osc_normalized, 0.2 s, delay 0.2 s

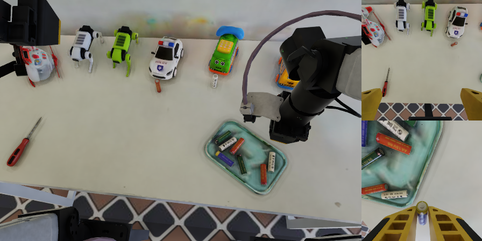R 259 -185 75, 3 1 -100, 97 -23 3, 12. L 276 274 312, 45 -1 -89, 1 -100 2, 94. Camera 36 -1 545, 44 7 -89, 9 -100 -4

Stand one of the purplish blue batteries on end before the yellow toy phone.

[0.109, -0.081, 0.001, 0.238, -0.137, -0.273, 1.00, 0.000, 0.000, 0.000, 0.000, 0.000, 0.000, -1.00]
